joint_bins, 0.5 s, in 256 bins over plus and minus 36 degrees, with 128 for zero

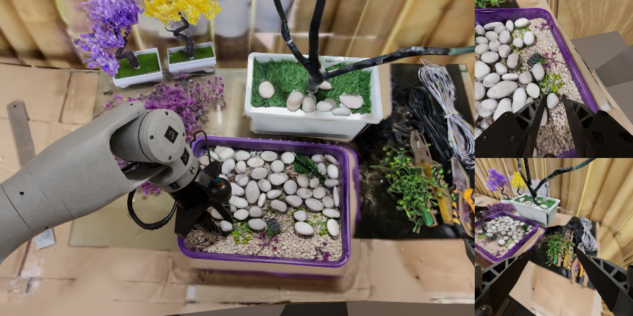R joints -124 -78 153 -120 0 28 82, 255 -409 175, 75 31 -59, 38 -93 0, 82. L joints 43 -55 -18 -90 -6 24 -73, 296 -4 43, -34 -44 -83, -90 40 16, 31. Camera 110 -20 827, 38 -1 -92, -2 -100 0

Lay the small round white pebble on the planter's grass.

128 128 128 128 128 128 128 255 127 128 129 128 126 127 129 31
